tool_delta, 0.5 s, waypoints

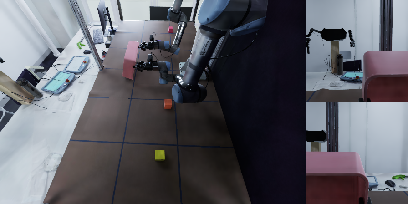R -159 743 1219, -100 8 2, 2 -1 100, 6. L -171 741 903, -99 8 8, 8 2 100, 5. Camera 921, 0 82 57, 100 0 0

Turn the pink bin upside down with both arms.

R480496415501503501494 L481502422499503499495
